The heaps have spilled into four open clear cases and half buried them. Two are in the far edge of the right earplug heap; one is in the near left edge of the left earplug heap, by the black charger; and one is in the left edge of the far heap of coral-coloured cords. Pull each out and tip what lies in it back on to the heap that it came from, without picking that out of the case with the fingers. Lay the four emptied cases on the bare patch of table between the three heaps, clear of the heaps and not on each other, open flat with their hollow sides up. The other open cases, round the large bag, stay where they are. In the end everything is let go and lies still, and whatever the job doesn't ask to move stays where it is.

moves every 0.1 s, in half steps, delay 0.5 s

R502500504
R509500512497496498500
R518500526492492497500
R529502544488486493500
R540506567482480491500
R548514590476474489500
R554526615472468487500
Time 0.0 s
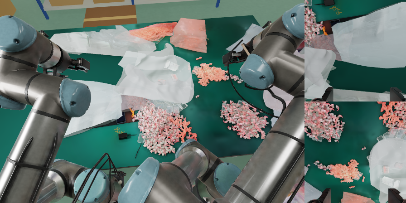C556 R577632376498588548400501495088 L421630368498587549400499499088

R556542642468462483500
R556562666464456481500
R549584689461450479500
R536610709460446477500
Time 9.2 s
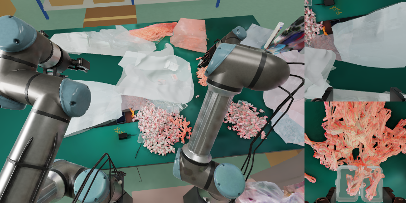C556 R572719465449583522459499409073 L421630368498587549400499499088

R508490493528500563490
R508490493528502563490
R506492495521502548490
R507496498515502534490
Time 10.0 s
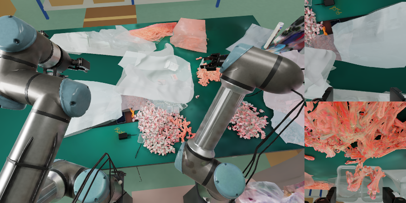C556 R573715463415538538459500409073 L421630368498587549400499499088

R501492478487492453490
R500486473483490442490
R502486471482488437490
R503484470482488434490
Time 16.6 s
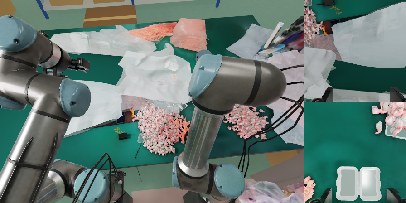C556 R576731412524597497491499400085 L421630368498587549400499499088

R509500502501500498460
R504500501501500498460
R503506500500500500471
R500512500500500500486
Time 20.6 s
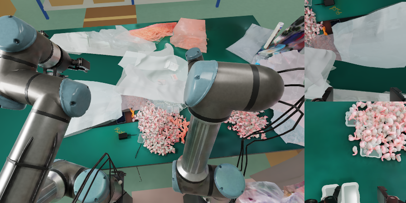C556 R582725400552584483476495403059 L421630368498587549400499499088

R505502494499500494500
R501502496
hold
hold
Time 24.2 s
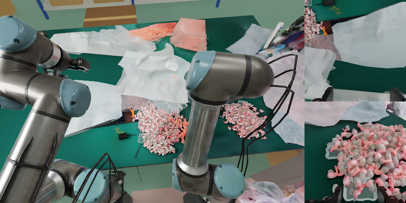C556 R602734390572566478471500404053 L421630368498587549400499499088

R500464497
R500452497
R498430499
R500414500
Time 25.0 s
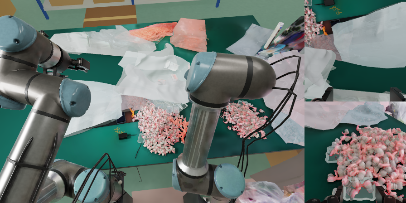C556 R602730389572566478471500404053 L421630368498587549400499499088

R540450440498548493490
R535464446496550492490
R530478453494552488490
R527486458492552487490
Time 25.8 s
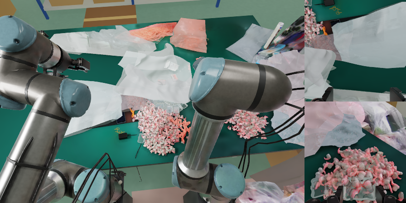C556 R609714379565562457445500417053 L421630368498587549400499499088

R520496463480550483490
R521496466479548484490
R516496472482538487490
R516496475481536488490
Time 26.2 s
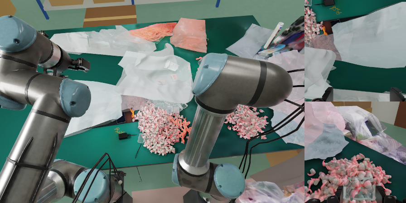C556 R611714374557556440428499431053 L421630368498587549400499499088

R515496476481534488490
R515496476481532488490
R512498481484526491490
R518482469480530490490
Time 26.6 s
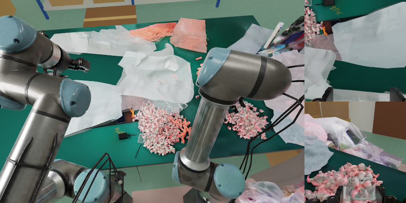C556 R614713370548548427417500445053 L421630368498587549400499499088

R528468456474536491490
R524470461479530492490
R519476472484522495490
R510484483491512496490
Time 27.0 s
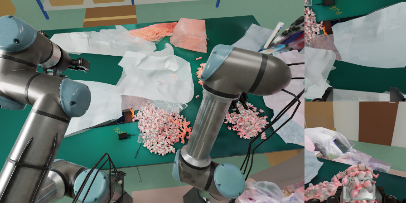C556 R615713367539539417409500458053 L421630368498587549400499499088

R506492492496506499490
R502496497
hold
hold
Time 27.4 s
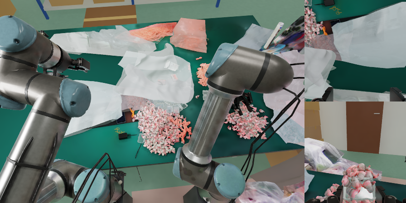C556 R618710363530530409405500469053 L421630368498587549400499499088

hold
hold
hold
R500500500488486543490
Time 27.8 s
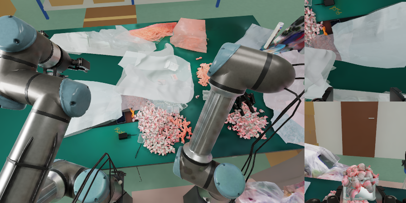C556 R619709362528529409404500471053 L421630368498587549400499499088

R500500500473472587490
R500500500462458629490
R500500500453450654490
R500500500449446669490
R500500500446444677490
R500500500445442684490
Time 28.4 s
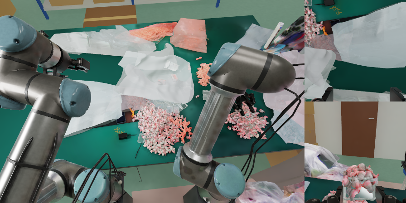C556 R619709362528529408406491468053 L421630368498587549400499499088

R500500500443440690490
R500498500441436696490
R500498500438434703490
R500498500436432709490
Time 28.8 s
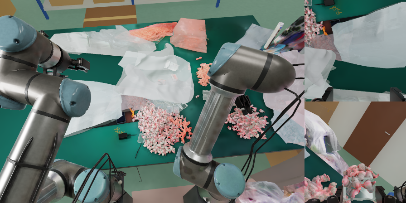C556 R619709362528529408443428460053 L421630368498587549400499499087

R500498500434430715490
R500498500432428721490
R500498500432426729490
R500498500442438691490
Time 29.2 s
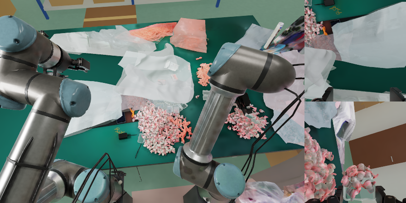C556 R619709362528529408499405470053 L421630368498587549400499499088

R500498500453450654490
R500498500464462618490
R500498500476474579490
R500498500499500502490
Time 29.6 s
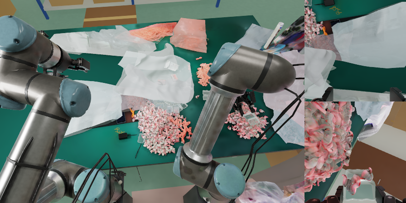C556 R619709362528529408562422494053 L421630368498587549400499499088

R500498500521522436490
R500498500536538382490
R500500500547548350490
R500500500551554331490
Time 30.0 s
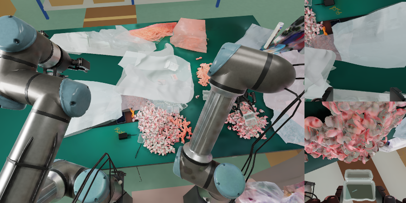C556 R619709362528529409593469519053 L421630368498587549400499499087

R500500500554556323490
R500500500556558317490
R500498500558560311490
R500498500559562304490
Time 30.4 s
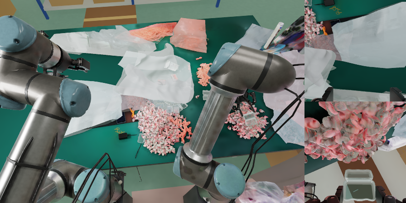C556 R619709362528529408582444507053 L421630368498587549400499499088

R500498500562564297490
R500498500564566291490
R500498500566568285490
R500498500568570279490
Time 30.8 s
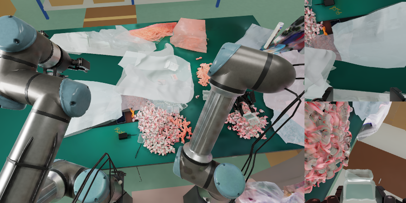C556 R619709362528529408530407480053 L421630368498587549400499499087

R500500500570572273490
R498500499558560309490
R498500499547548346490
R498500499534536383490
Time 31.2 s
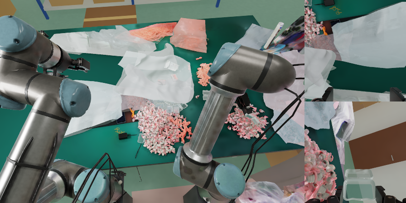C556 R619709362528529408463415462053 L421630368498587549400499499087

R498500499524526421490
R500500500513514455490
R500500500507508478490
R500500500503504490490
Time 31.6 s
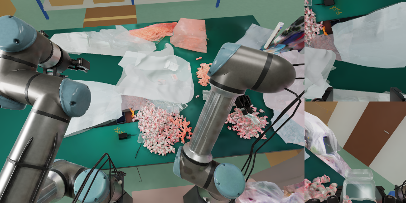C556 R619709362528529408414464463053 L421630368498587549400499499087

hold
hold
hold
hold
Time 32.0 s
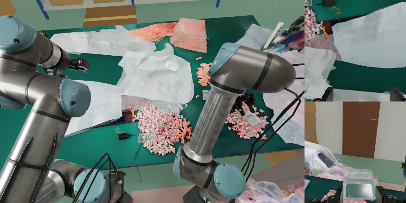C556 R619709362528529408404498471053 L421630368498587549400499499087

hold
R489506504503502502490
R462522521513512500490
R421544549527526498490
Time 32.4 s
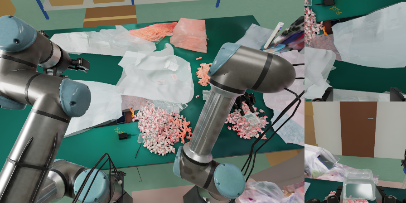C556 R619709362528529408404501471053 L421630368498587549400499499087

R376566582540542497490
R338584617551554498490
R311592646559562501490
R349572622546548502490
R348566631545548506490
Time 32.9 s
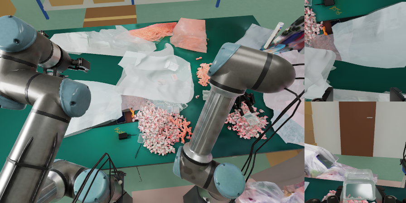C556 R616710363525532408403501474053 L421630368498587549400499499087

R362554624540542507490
R386542607534534508490
R417528578524524505490
R449516549515514504490
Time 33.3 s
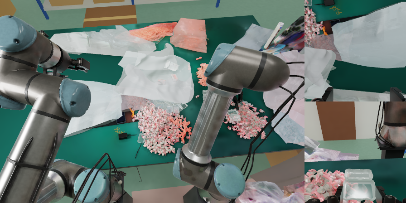C556 R597720377505550414400505497053 L421630368498587549400499499087

R472508527509508502490
R486504512
R492502507
R498502503
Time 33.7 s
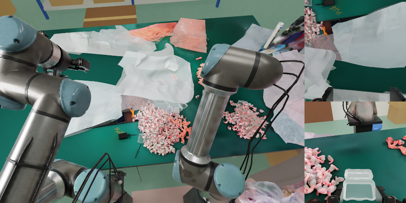C556 R582726390490563423401501514053 L421630368498587549400499499087

hold
hold
hold
hold
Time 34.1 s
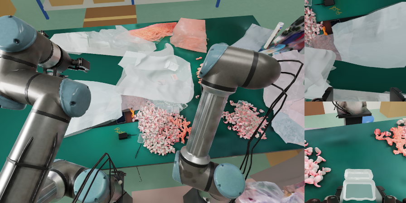C556 R579727393487565425401500517053 L421630368498587549400499499087

hold
R500508500
R500518500
R500526500
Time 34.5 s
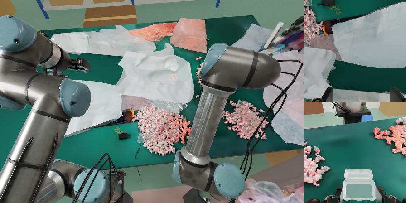C556 R579728394487566426402500517053 L421630368498587549400499499087

R500534500
R498534499
R500530500
R500524500
R500518500
R500512500
R500508497
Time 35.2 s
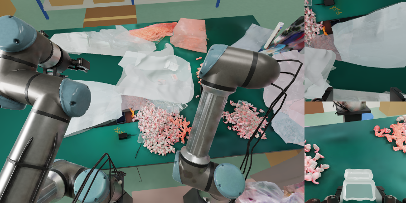C556 R579731394487566426401500517053 L421630368498587549400499499087

R500506497499500502515
R500504497499500502515
R500502500500500500515
R500500500500500500515
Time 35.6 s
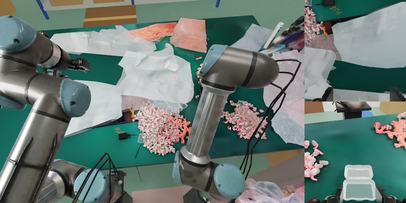C556 R579733394487566426401500517053 L421630368498587549400499499087

R501494508500500500510
R504486515
R506466539
R510446560
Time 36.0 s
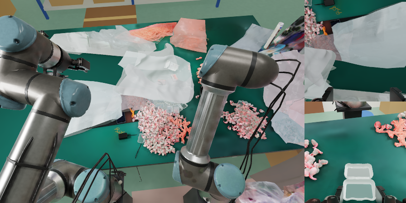C556 R579734393487566426401500517058 L421630368498587549400499499087

R514424588
R518406606
R514422588
R509442562
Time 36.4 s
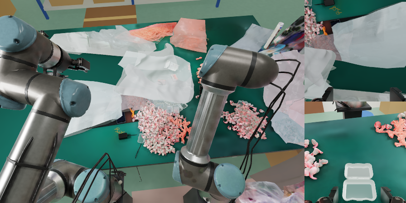C556 R579732395487565426401500517068 L421630368498587549400499499087

R504466535
R501482518
R501490508
R499494504
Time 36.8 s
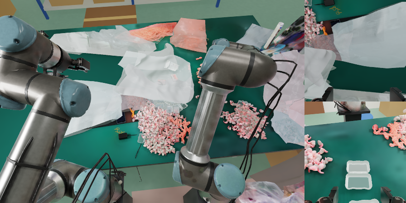C556 R581724405487565426401500517068 L421630368498587549400499499087

R499496502
hold
hold
hold
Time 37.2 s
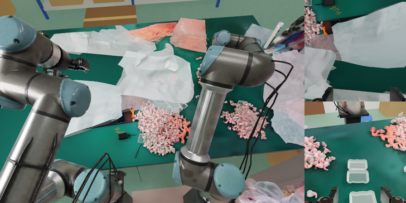C556 R581720409487565426401500517068 L421630368498587549400499499087

hold
R524504505
R584510518496500499500
R668522528490500500500
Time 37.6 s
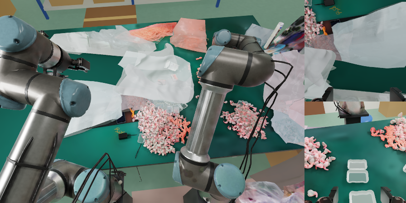C556 R581720409487566426401500517068 L421630368498587549400499499087

R751534528486502502500
R719530521487502500500
R748538505486502502500
R743538489485502504500
R713536482488502503500
R658528483490502503500
R598518486493500502500
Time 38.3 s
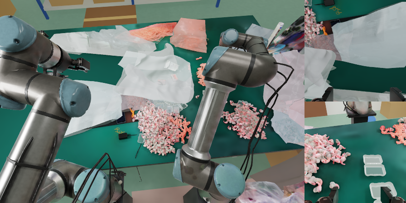C556 R602722413487563423402500518068 L421630368498587549400499499087

R553510492
R526506495
R514504498
R507502498
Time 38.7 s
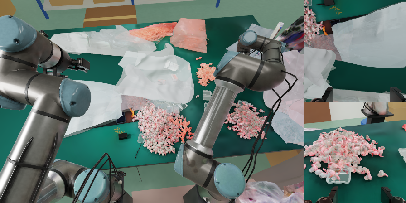C556 R630727412485558420402500518068 L421630368498587549400499499087

R504502498
hold
hold
hold
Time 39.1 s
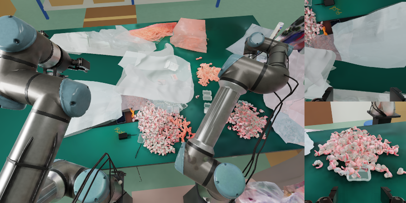C556 R635727411485557419402500518068 L421630368498587549400499499087

hold
R495506494
R492514487
R490518480
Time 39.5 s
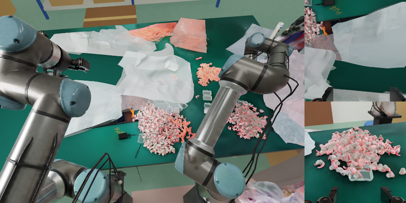C556 R635728411485557419402500518068 L421630368498587549400499499087

R490520477
R489520474
R490520470
R491518468
R491516466
R491512466
R490510463
